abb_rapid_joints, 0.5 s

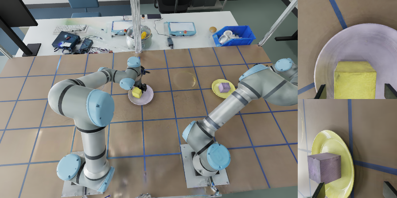R joints 32 -37 57 -70 -68 -65, 535 -766 57, -1 70 -71, 1 -71 -70, 87. L joints -111 -118 -100 -52 90 4, 530 35 61, -1 0 -100, -43 -90 1, 87. Camera -110 -14 1038, 50 -3 -87, -6 -100 0
T_ROB_R: MoveAbsJ [32.2,-37.0,56.7,-70.4,-67.8,-65.5], vmax, fine, tool0;
T_ROB_R: g_MoveTo 87.2;
T_ROB_L: MoveAbsJ [-110.7,-117.8,-99.7,-52.0,90.4,4.3], vmax, fine, tool0;
T_ROB_L: g_MoveTo 87.4;

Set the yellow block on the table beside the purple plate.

T_ROB_R: g_MoveTo 87.6;
T_ROB_L: MoveAbsJ [-110.7,-119.6,-100.8,-49.2,90.4,4.3], vmax, fine, tool0;
T_ROB_L: g_MoveTo 87.6;
